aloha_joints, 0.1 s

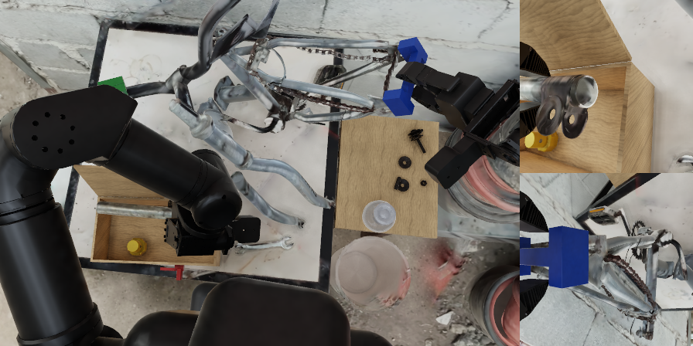R joints 57 -100 -66 -115 10 -19 40, 498 -219 353, 57 49 -66, 26 66 70, 50. L joints -120 17 -134 -133 145 62 62, 249 208 135, 23 43 -87, -97 -1 -26, 27. Camera 155 13 1051, 22 2 -98, 9 -100 0
[-2.086, 0.292, -2.341, -2.319, 2.523, 1.086, 1.091, 0.29, 1.000, -1.744, -1.147, -2.015, 0.171, -0.330, 0.695, 0.53]

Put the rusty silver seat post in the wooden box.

[-2.041, 0.281, -2.361, -2.300, 2.495, 1.068, 1.096, 0.00, 1.000, -1.744, -1.147, -2.015, 0.171, -0.330, 0.695, 0.54]
